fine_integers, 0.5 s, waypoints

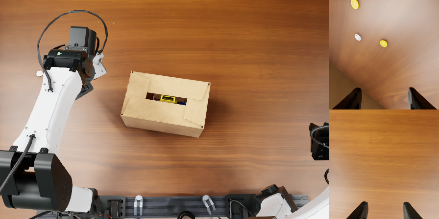R 199 -374 191, 77 2 -64, 2 -100 -1, 35. L 340 310 165, 21 49 -85, -75 -48 -45, 46. Camera 29 37 896, 30 -1 -95, -1 -100 0
19856,-37361,19094,-28324,-137,-13199,3533,34023,30971,16514,-23127,11602,474,4643

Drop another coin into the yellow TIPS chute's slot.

19855,-37378,19094,-28329,-126,-13187,3568,37432,40521,12071,-22458,16928,5176,4674
